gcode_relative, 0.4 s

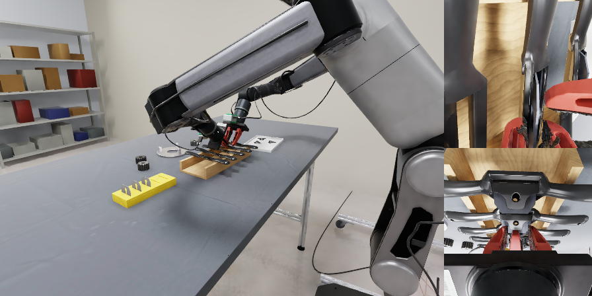R 380 -104 70, 6 62 -78, -100 7 -1, 30. L 382 -75 66, -6 -79 -61, -6 -61 79, 9. Camera -85 760 353, 48 -82 -30, -86 -51 0

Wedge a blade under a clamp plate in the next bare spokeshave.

T1 G91 G1 X-1.5 Y-26.4 Z22.4 A-1.9 B0.9 C-2.2 S29.9
T2 G91 G1 X1.4 Y19.1 Z15.0 A0.8 B0.2 C-0.2 S7.9
